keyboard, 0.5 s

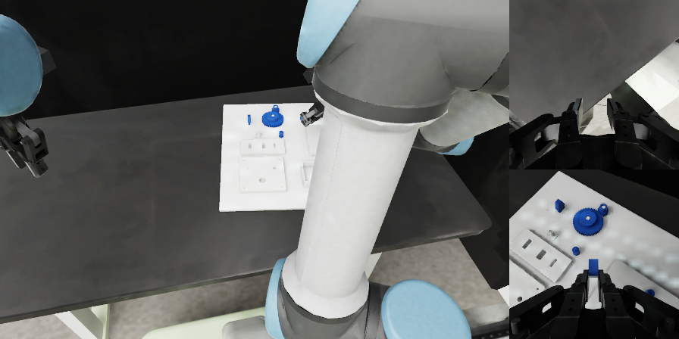R 137 606 702, -31 85 42, 80 0 60, 11. L -338 401 372, -1 100 0, 87 1 -49, 30. Camera 703, 0 75 66, 100 0 0

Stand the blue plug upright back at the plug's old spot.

R> d55 f23 w46 e13 x10 L> x1
